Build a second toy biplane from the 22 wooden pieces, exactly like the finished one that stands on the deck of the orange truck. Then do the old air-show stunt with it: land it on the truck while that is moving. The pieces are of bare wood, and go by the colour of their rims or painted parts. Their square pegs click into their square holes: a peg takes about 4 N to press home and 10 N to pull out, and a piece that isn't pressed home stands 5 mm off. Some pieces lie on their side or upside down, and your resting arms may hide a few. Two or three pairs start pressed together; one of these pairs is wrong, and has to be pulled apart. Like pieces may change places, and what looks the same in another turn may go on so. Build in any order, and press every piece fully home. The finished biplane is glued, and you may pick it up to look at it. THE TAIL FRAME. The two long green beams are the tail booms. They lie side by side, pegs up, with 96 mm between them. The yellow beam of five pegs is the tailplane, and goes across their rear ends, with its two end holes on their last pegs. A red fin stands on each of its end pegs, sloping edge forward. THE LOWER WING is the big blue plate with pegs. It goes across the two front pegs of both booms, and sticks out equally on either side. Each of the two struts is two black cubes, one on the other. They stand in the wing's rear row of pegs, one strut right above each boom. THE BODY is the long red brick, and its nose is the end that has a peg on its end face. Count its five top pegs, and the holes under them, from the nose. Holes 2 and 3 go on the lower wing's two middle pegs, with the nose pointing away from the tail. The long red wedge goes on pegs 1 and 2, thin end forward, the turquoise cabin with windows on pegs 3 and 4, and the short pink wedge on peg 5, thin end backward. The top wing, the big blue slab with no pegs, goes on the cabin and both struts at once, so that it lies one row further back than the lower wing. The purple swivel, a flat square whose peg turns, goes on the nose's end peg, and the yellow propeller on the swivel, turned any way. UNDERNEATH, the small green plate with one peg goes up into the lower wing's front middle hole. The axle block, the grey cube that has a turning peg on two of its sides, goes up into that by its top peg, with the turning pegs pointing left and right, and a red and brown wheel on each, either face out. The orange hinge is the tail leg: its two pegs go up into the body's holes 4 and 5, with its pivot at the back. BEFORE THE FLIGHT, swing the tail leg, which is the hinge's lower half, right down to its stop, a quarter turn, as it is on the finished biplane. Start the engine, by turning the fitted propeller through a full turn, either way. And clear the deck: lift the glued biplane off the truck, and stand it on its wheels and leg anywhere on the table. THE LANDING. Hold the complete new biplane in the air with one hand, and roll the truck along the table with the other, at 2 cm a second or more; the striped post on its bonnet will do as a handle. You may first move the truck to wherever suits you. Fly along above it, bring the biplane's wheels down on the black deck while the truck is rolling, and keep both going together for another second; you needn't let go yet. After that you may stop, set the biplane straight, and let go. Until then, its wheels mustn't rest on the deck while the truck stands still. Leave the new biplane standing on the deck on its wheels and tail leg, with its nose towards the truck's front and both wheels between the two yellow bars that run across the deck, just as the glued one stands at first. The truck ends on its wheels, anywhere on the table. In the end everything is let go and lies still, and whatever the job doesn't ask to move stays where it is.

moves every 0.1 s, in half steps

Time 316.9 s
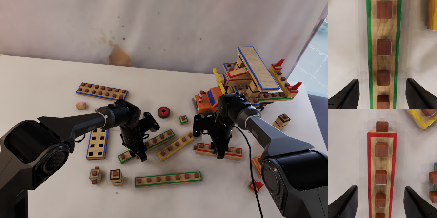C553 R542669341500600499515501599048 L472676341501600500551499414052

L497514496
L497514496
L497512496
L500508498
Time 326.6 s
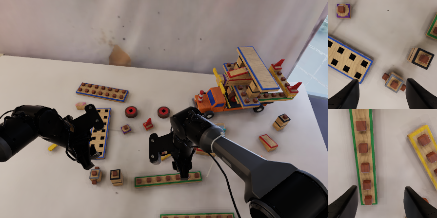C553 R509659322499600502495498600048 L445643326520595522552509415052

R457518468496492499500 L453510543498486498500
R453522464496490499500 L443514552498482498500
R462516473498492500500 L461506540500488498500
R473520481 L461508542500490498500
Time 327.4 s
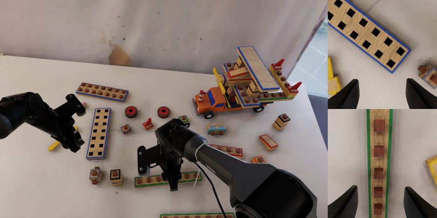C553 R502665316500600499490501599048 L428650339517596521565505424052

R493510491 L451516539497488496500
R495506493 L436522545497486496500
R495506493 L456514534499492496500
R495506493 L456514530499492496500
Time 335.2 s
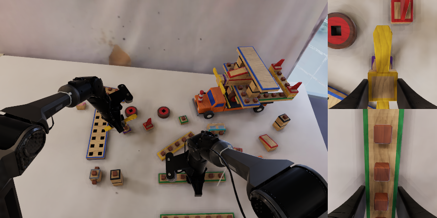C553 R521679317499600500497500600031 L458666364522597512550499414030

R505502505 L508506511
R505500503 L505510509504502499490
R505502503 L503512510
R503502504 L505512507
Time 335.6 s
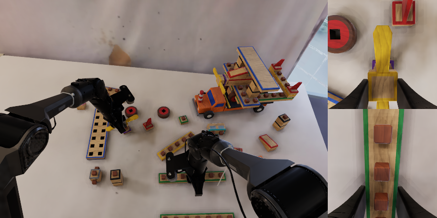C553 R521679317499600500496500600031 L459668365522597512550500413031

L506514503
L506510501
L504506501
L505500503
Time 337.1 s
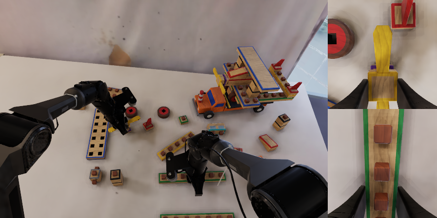C553 R521679317499600500496500600031 L461670365523596513549501413031

R506500501 L500506502
R506500501 L498506502
R504500499 L496506501
L496506501
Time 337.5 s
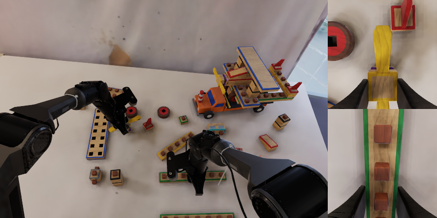C553 R522679318499600500497500600031 L461670365523596514549501413031

L496506499
L496506499
L496506499
L498506500
L498504500
hold
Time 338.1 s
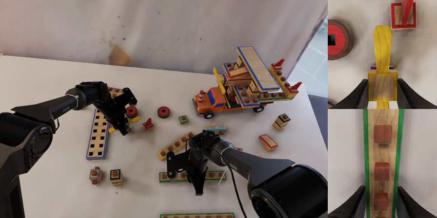C553 R522679318499600500497500600031 L461671365522597513549501413031

hold
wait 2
R500498500500500500519 L500500498498502500490
R498498500500500502519 L497502496
R498478498500500502516 L498504498
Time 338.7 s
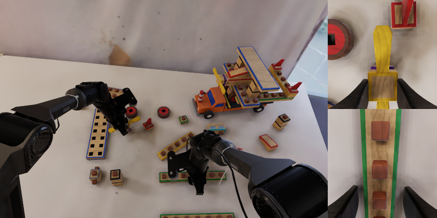C553 R522679318499600501497499600048 L461671365522597513548501412031

R495456495 L500504500
R508434501501506504500 L498504500
R523416509503512506500 L500504500
R519430509503510506500
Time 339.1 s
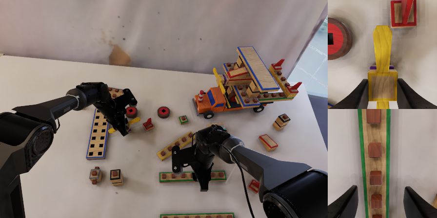C553 R525673319498600502500498600048 L460672365522597513548501412031

R530438512503512510500 L500502500
R540442513504516512500 L500504500
R549440516506520513500 L500506500
R554440511506522513500 L500504500
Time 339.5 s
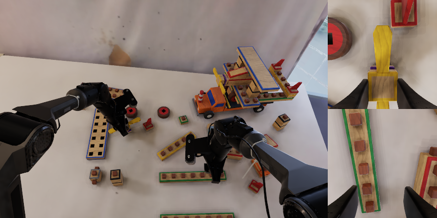C553 R535664324494600507511494599048 L460672365522597513548501412031

R557444506508522515500
R557448502506522513500
R562456494506524513500
R565460487504524514500
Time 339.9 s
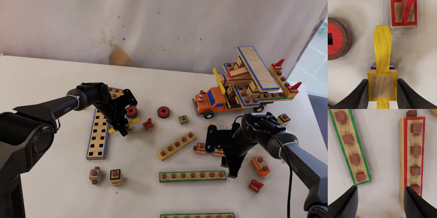C553 R545658326491599512523490597048 L460672365522597513548501412031

R562466483504524514500
R561472475502524514500
R560478468500526514500
R558484464500524514500
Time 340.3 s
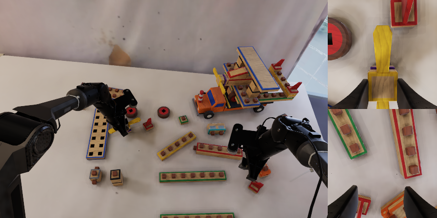C553 R561655322487598516540490591048 L460672365522597513548501412031

R554492454498526514500
R549498447496526515500
R543500448496524515500
R520496467498516512500
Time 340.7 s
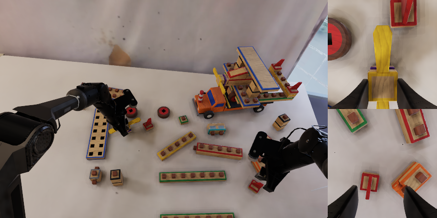C553 R572657314485598516554494584048 L461672365522597513548501412031

R510496470500514512500
R508498471500514512500
R508500471499514510500
R507498477501512510500
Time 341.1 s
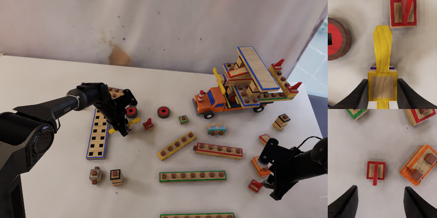C553 R575658310482597516560498580048 L461672365522597513548501412031

R500494488503508508500
R493498495503504506500
R490500499503504506500
R488504500503504506500
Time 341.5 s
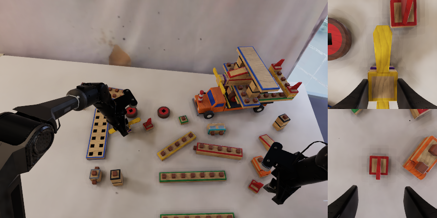C553 R576660307481597516563499578048 L461672365522597513548501412031

R488506500503504506500
R488508502
R488508502
R488504502
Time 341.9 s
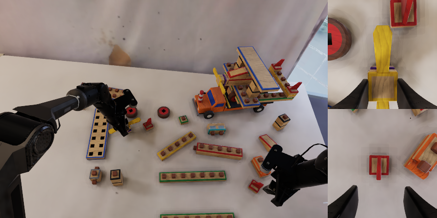C553 R577662307481597517564499577048 L461672365522597513548501412031

R486500502
R486496504
R486494504
R486494504
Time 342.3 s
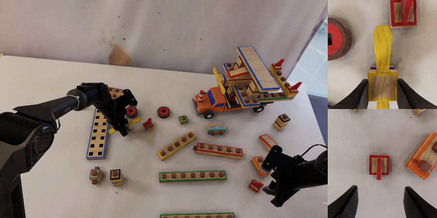C553 R577662307481597518564498577048 L461672365522597513548501412031

R486494504
R488496504
R492496503
R494496501
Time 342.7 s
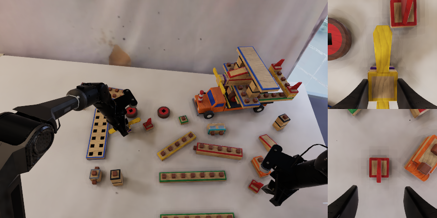C553 R576662307480596518565499576048 L461672365522597513548501412031

R496498501
hold
hold
hold
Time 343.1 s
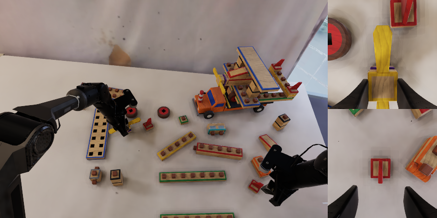C553 R576662307480596518565499576048 L461672365522597513548501412031

hold
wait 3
R494516503498502500479 L500504500
R487534508498500500479 L500510500
R485548510498502500489 L497526494498502500490
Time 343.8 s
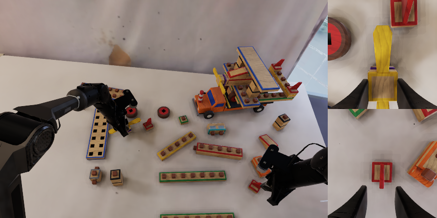C553 R574664308479596517564501577028 L461673365522597513548501412031

R487556510 L496538488494502503490
R491554505 L491552479485500506490
R493552505 L488568469473500510490
R496536503 L485564468479500511490
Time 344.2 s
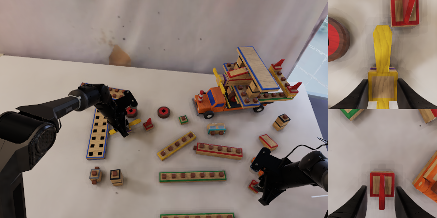C553 R572672309479596517565501576028 L461674365522597511548499412031

R500520500 L485564466490500514490
R502510498 L483564466493500507490
R501508494 L484562470496500501490
R501508494 L484562470486502498490
